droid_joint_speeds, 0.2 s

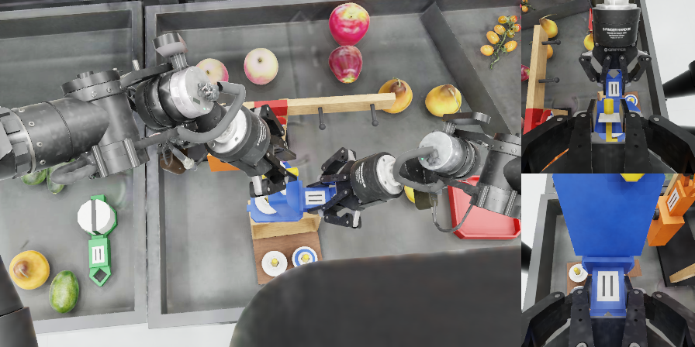R joints 71 -21 -22 68 61 1 -30, 345 -52 209, 0 62 -79, 100 -1 0, 39. L joints -101 17 23 -80 -80 20 33, 358 3 342, 0 -52 -86, -100 1 0, 31. Camera 101 48 1053, 33 0 -94, -1 -100 0

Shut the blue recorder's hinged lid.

[0.00, 0.00, 0.00, 0.00, 0.00, 0.00, 0.00, 1.00, 0.10, 0.16, 0.10, -0.04, 0.13, -0.17, 0.04, 0.65]
